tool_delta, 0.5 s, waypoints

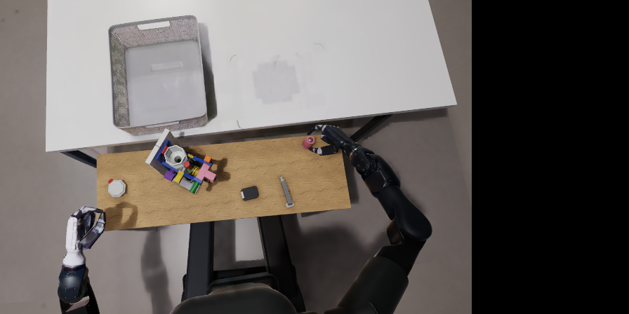R 243 1104 307, -92 38 -4, -5 -2 100, 44, tips -56 83 162, -59 144 173, -48 91 112, -66 101 104, -85 106 97. L -345 877 58, 83 -7 55, -54 -35 77, 0, tips -4 104 160, -6 136 166, 13 109 112, 26 107 111, 47 108 113. Camera 1061, -1 97 22, 100 1 0

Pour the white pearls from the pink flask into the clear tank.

R497496505501501501498t500500500m500500500 L500500500500500500499t500499500i500499500m500500500
